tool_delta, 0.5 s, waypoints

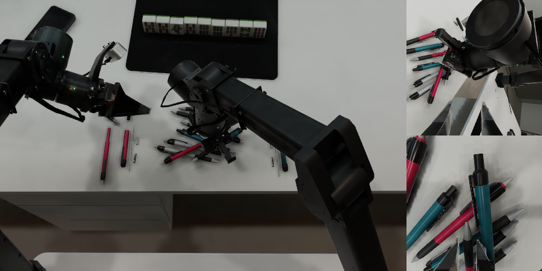R 16 826 322, 0 100 0, 45 0 -89, 19. L -113 677 322, 88 47 -7, 41 -82 -40, 30. Camera 850, 0 93 37, 100 0 0

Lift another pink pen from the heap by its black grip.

R501500479501500499481 L500502511500500500501
